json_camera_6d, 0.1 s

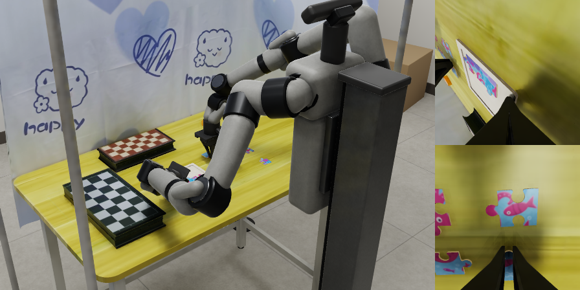R -20 34 1897, 0 87 49, -77 31 -56, 7. L -107 125 1735, 29 23 93, -46 88 -7, 0. Camera 969, 0 -87 -49
{"right": {"position": [-0.020, 0.034, 1.897], "rotation": [0.635, 0.376, -0.674, -0.772, 0.308, -0.556], "gripper": 0.007}, "left": {"position": [-0.107, 0.125, 1.735], "rotation": [0.837, 0.411, -0.362, -0.464, 0.883, -0.071], "gripper": 0.000}}

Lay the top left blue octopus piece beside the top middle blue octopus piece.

{"right": {"position": [-0.019, 0.035, 1.896], "rotation": [0.636, 0.375, -0.674, -0.772, 0.307, -0.557], "gripper": 0.000}, "left": {"position": [-0.100, 0.149, 1.734], "rotation": [0.839, 0.386, -0.384, -0.459, 0.881, -0.115], "gripper": 0.000}}
